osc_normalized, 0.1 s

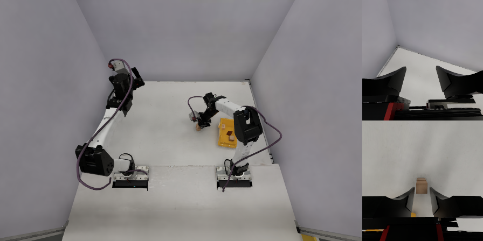R 309 -123 55, -17 54 -82, 93 36 4, 46. L 439 287 341, 96 19 -19, 23 -94 24, 92. Camera -170 12 967, 49 0 -87, 0 -100 0

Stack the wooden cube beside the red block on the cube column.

[0.005, -0.004, 0.030, 0.001, -0.007, 0.000, -0.02, 0.000, 0.000, 0.000, 0.000, 0.000, 0.000, -1.00]
